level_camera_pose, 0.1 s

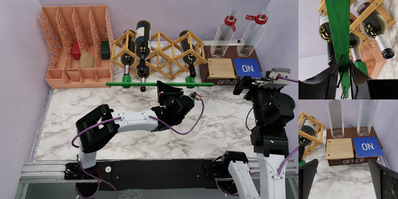R 369 601 424, 9 0 100, 100 0 -9, 83. L 51 743 493, -6 16 98, -3 99 -17, 16. Camera 941, 0 87 49, 100 0 0
R592650356509500600600500491083 L513686373494516598497599483016

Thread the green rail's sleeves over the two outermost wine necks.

R592650356509500600600500491084 L513685373494516599500599484000
